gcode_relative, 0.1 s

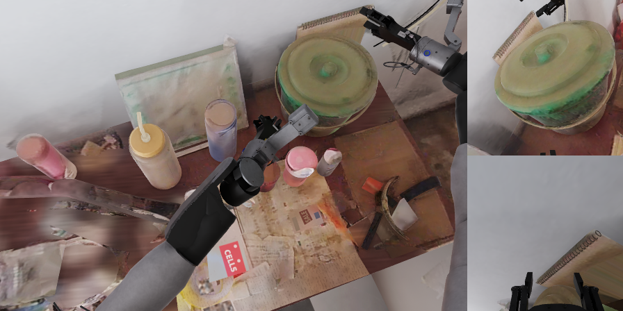R 662 -490 241, 91 35 -20, -1 -48 -88, 56. L 529 -203 141, 61 -58 -54, -80 -44 -41, 5. Camera 179 38 933, 35 -13 -93, -35 -94 0

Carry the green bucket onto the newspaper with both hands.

T1 G91 G1 X-8.8 Y-9.0 Z-20.9 A5.7 B0.8 C-2.1 S56.5
T2 G91 G1 X9.3 Y-2.4 Z-7.3 A1.4 B-2.2 C-2.2 S4.2
